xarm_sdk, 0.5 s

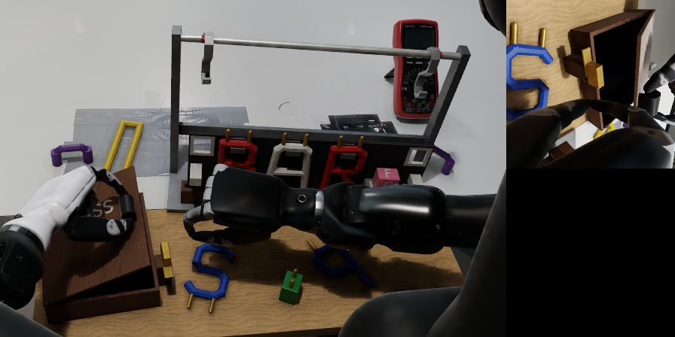R 396 146 83, 9 67 -74, 4 73 68, 0, tips -6 97 165, -5 127 173, -16 96 119, -34 97 119, -51 98 109. L 428 226 107, 26 -72 -64, 96 12 26, 32, tips -14 92 170, -15 148 177, 1 103 122, 22 107 121, 38 110 118. Camera -115 202 719, 70 -17 -70, -14 -98 10
right.set_servo_cartesian([396.1, 145.7, 83.4, 137.4, 2.2, 174.6])
right.set_gripper_position(0)
right.move_thumb(-5.5, 97.2, 165.1)
right.move_index(-5.5, 126.5, 173.0)
right.move_middle(-16.3, 96.5, 119.1)
right.move_ring(-33.9, 97.2, 118.7)
right.move_little(-50.7, 97.6, 108.6)
left.set_servo_cartesian([428.5, 226.4, 106.6, 158.2, 46.3, 81.2])
left.set_gripper_position(283)
left.move_thumb(-13.9, 91.7, 170.2)
left.move_index(-14.9, 147.8, 177.0)
left.move_middle(1.1, 103.3, 121.7)
left.move_ring(21.8, 106.7, 120.8)
left.move_little(37.6, 109.6, 117.6)

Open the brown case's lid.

right.set_servo_cartesian([395.9, 145.8, 83.4, 137.4, 2.2, 174.6])
right.move_index(-5.5, 126.4, 173.0)
left.set_servo_cartesian([425.7, 260.2, 143.6, 148.6, 62.0, 74.9])
left.set_gripper_position(216)
left.move_thumb(-13.9, 91.5, 170.3)
left.move_index(-14.9, 147.9, 177.0)
